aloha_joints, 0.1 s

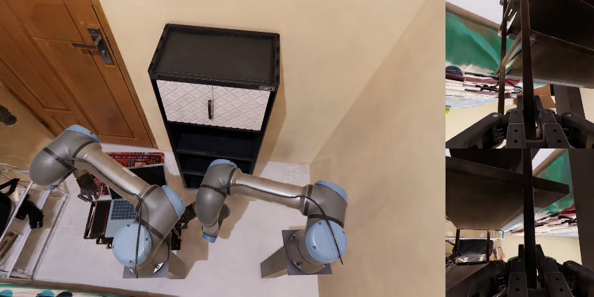R joints -22 -195 -77 58 130 156, 195 293 499, -37 83 -42, -92 -40 1, 16. L joints -35 -174 -62 -85 114 17, 311 709 518, -74 -36 -57, 44 -90 0, 15. Camera -137 40 1870, 51 -3 -86, -2 -100 2
[-0.603, -3.036, -1.090, -1.480, 1.992, 0.302, 0.18, -0.386, -3.397, -1.350, 1.013, 2.273, 2.721, 0.18]

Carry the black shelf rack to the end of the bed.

[-0.595, -3.050, -1.055, -1.492, 2.013, 0.321, 0.00, -0.354, -3.399, -1.333, 1.019, 2.233, 2.753, 0.01]
